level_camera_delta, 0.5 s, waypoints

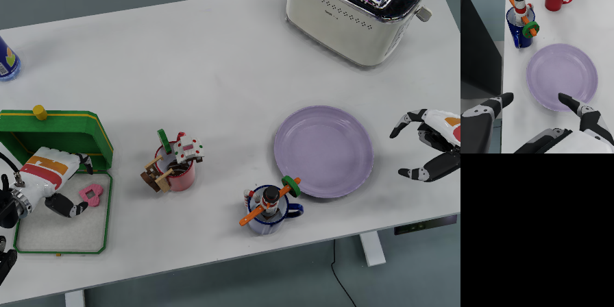R 281 765 309, -67 74 -5, -13 -4 99, 55, tips -7 93 205, -9 171 212, -16 119 145, -37 124 145, -55 128 144. L -278 893 288, 31 95 -5, 18 -1 98, 57, tips -16 106 186, -13 189 188, 1 134 131, 21 141 129, 39 150 128. Camera 948, 0 93 37, 100 0 0

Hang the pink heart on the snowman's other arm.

R500500500500500500505t500500500i500500500m500500500 L503527499500501501506t500501500i500499500
